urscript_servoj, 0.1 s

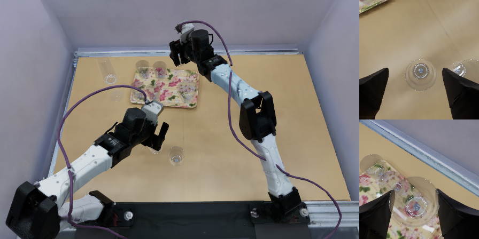R joints 28 143 132 -6 -8 -4, 615 39 175, 77 56 -32, 59 -81 1, 61. L joints -34 64 39 -14 -2 0, 269 133 127, 66 -40 -63, -53 -85 -1, 83. Camera -160 36 972, 49 0 -87, -2 -100 -1
servoj([0.4803, 2.4956, 2.2960, -0.1111, -0.1332, -0.0727]) # right
rq_move(67) # right
servoj([-0.5958, 1.1167, 0.6842, -0.2457, -0.0405, 0.0027]) # left
rq_move(1) # left

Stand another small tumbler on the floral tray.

servoj([0.4936, 2.5359, 2.2532, 0.0308, -0.1542, -0.0505]) # right
rq_move(98) # right
servoj([-0.5978, 1.1119, 0.6407, -0.2185, -0.0105, 0.0041]) # left
